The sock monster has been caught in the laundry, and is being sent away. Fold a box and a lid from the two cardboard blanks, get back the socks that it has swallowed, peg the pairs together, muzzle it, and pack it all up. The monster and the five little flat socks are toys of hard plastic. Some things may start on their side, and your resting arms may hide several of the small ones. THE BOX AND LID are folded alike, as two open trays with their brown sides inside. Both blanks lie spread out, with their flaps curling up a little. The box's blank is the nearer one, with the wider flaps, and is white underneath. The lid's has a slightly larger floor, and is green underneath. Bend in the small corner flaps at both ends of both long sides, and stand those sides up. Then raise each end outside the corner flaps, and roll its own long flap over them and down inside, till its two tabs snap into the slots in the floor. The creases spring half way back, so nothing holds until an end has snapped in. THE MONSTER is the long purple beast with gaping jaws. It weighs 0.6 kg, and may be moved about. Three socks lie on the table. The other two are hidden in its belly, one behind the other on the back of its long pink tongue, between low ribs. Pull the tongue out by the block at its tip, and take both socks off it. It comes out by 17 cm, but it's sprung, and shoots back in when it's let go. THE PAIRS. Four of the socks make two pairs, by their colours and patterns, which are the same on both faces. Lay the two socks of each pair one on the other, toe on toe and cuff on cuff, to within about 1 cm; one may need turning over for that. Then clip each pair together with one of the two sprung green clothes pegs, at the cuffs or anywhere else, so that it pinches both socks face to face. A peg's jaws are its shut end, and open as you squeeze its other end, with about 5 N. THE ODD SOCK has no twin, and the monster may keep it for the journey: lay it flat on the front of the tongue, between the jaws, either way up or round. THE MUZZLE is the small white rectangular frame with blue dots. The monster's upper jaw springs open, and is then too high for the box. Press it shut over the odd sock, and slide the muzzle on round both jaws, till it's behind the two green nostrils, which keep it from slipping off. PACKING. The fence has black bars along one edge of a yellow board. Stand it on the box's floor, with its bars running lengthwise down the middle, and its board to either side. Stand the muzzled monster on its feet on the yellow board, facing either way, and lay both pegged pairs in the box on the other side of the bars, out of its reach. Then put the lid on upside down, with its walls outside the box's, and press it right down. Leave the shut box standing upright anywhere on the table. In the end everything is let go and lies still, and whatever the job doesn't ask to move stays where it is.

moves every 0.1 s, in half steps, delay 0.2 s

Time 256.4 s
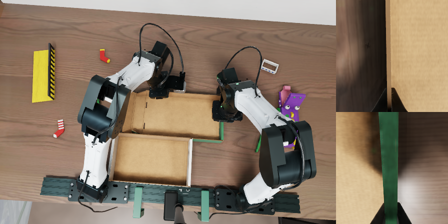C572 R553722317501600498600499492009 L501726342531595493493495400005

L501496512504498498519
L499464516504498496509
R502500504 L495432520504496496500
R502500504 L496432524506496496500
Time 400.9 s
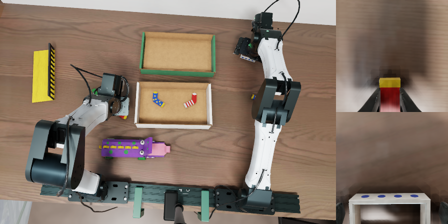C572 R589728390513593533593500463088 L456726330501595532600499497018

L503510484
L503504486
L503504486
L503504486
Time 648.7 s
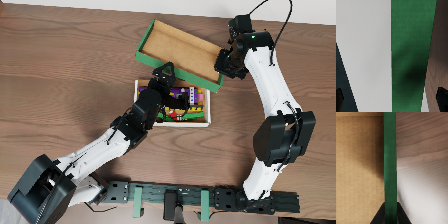C572 R550693350490598519592516465008 L502673341534525591478596481089

R500504496 L482542505495494510500
R500504496 L482542505495494510500
R500504496 L482536505495494510500
R500504496 L488520505496496506500
R500502496 L494508502
L496506500
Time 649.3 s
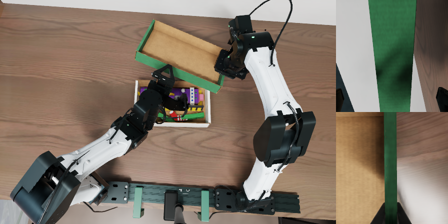C572 R550693350490598518592516465008 L500678341531528591475595479089

L496506500
L496506500
L496506500
L496506500
L496506500
L498504500
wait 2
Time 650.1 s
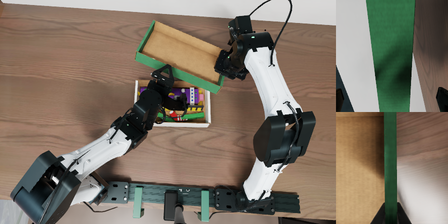C572 R550693350490598518592516465008 L500678342531529591475594479089

hold
L503510516498500498500
L508516528498500494500
L512512529497500492500
L518496527499502490490
L522480529503504488490
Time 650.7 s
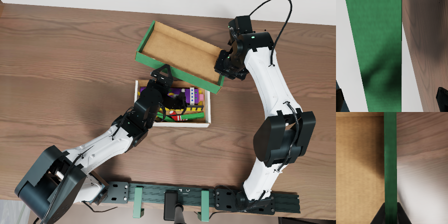C572 R550693350490598518592516465008 L499682344528532591473593476089

L526472530505504486495
L524472522505504488500
L523474520505506488487
L524474522503504488487
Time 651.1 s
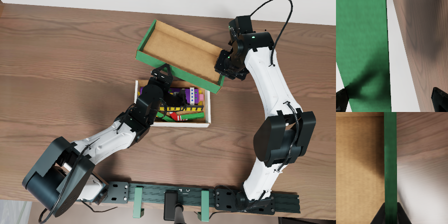C572 R550693350490598518592516463008 L499685347527533590473593474080

L522480525503504490493
R496498500 L522484527501504492500
R492500499500494502492 L518482523501502492500
R490498499500492502492 L513480519503502492500
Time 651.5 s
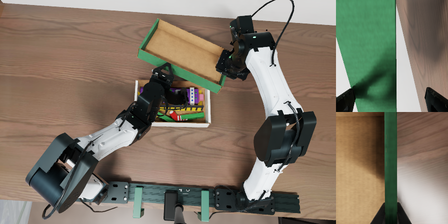C572 R552694350492598518591515461008 L501685349529532590474593475067

R486498499500490502492 L511480515503502492500
R486498499500490502492 L511480515503502492500
R486498499500490504492 L511480513503502492500
R484498499500490504492 L511480513503500492500
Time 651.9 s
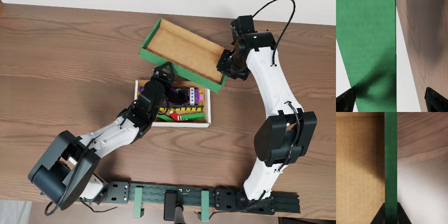C572 R553694350493598518590514460009 L501685350529532590474593475067

R484498499500490504492 L511478513503500492500
R484498499500490504492 L511478513503500492500
R484498497500490504492 L511478513503502492500
R484498497500490504492 L511478513503502492500
R484498499500490504492 L511478513503502492500
R484498497500490504492 L511478513503500492500
R484498499500490504492 L511478513503500492494
R484498499500490504492 L511478513503500492494
R484498499500490504492 L511480513503502492487
R484498499500490504492 L511482511501502492487
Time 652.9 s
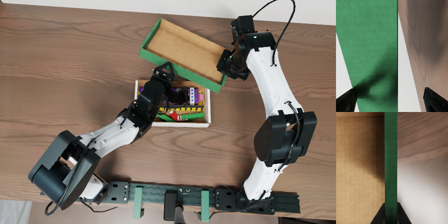C572 R553694350493598518590514460009 L501685350530532590475594475063

R484498499500490504492 L509486509502500494487
R484498499500490504492 L505492508500500494487
R484498499500490504492 L505494508500500496487
R486498499500492504492 L504496506500500496487
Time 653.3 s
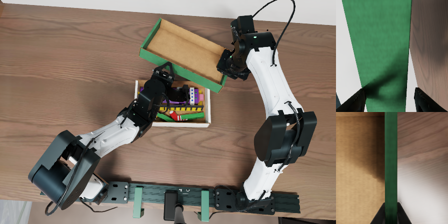C572 R553694350493598518591514460009 L502683350530530590476594477044

R484498499500492504492 L504496506500500496487
R484498499500492506492 L504498506498500496487
R484498499500492506492 L504498506498500496487
R484498497500494506492 L502500506498500496488
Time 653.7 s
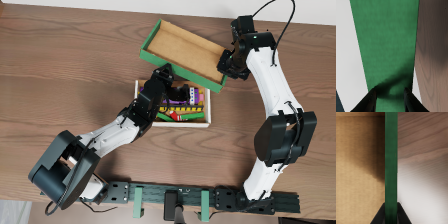C572 R553694350494598518591513461009 L502682351531529591476595477024

R482498497500494506492 L502500506498500498490
R482500497500494506492 L502502506498500498493
R482500495498494506492 L502500506498500498495
R484500495498494506492 L502500504
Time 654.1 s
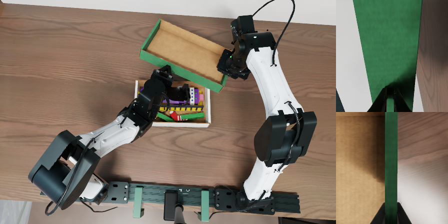C572 R553693351494598519591513461009 L502682351531529591477595477005

R484500495498496506492 L502500504
R484500495498496506492 L502500504
R484500495498496506492 L502500504
R484498495498496506492 L502500504
R484498495498496506492 L502500504
R482498497500496506492 L504500504
R484498497500496506492 L502500504
R484500495498496506492 L502500504
R484500493498496506492 L504500504
R484500495498496506492 L504500504
R484500495498496506492 L504500504
R485498509498496506492 L497494484
R484494525498496506492 L490488465
R485490541500496506492 L489492449488500497506
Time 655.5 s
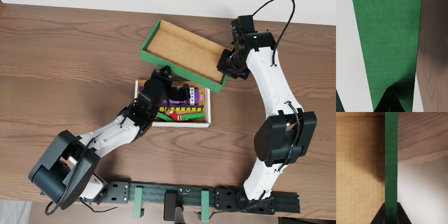C572 R553693351494598519591513462009 L502682351530529591477595477000

R490500553 L488500441480496495506
R505516542498506500492 L499506448471494492508
R520526531496514494492 L505504456467492488507
R527528520495518492492 L512498467465490484506
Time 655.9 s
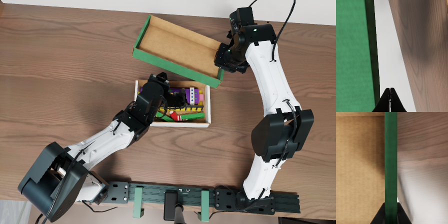C572 R548689354486597519594519471009 L499685344528540587473590467003

R530524522495520490492 L521480479469488480500
R532524522497522490492 L527474480468488478505
R532526522497522490492 L529482478466488478500
R531528520497522490492 L530494476464490478506
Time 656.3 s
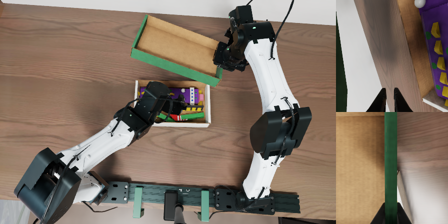C572 R547689355484597518594520473009 L496692337520562576474578443010

R531528520497522490492 L532506474461492481500
R531528520497522490492 L532510472459492483506
R531528520495522490492 L532508472459490481500
R531528520495522490492 L532506474459490481505
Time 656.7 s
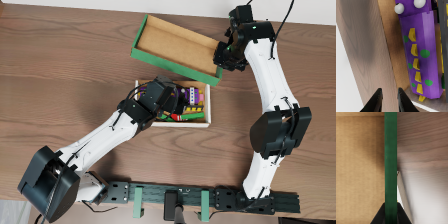C572 R547689355484597518594521473009 L496694333516577562480564426017

R531524518497520490492 L530510474459490483500
R531516516499520490492 L528512474457490483500
R531514516499520490492 L526512474457488483500
R529514516499520490492 L526512474457488483500
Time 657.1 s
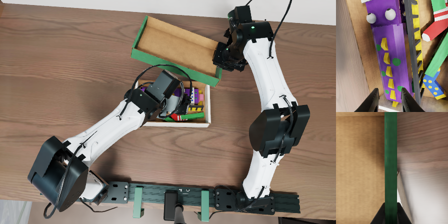C572 R547690355484597517594520473009 L498698328515590542485544411022

R529514514499520490492 L528512474457488485500
R531514514499520490492 L526512472455488485500
R531514516499520490492 L526514472455488485500
R531514516499520490492 L527526478463490484500
